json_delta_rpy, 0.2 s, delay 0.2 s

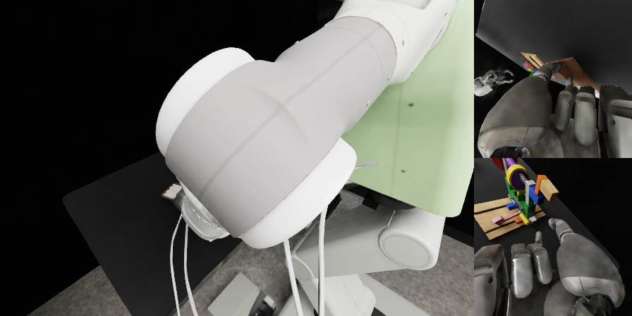R 424 -163 162, 67 68 -31, 51 -12 85, 29, tips -46 -77 197, -44 -113 198, -24 -79 96, -4 -83 91, 16 -88 80. L 314 309 72, 19 -47 -86, 94 34 3, 24, tips -43 78 196, -43 111 196, -25 76 99, -5 79 94, 14 82 85. Camera -67 610 564, 53 -62 -57, -76 -65 0

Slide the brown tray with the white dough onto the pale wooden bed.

{"right": {"grip": 0.33}, "left": {"position": {"x": -33.9, "y": -54.1, "z": 19.1}, "rotation": {"roll": -2.9, "pitch": -3.5, "yaw": -4.8}, "grip": 0.00}}
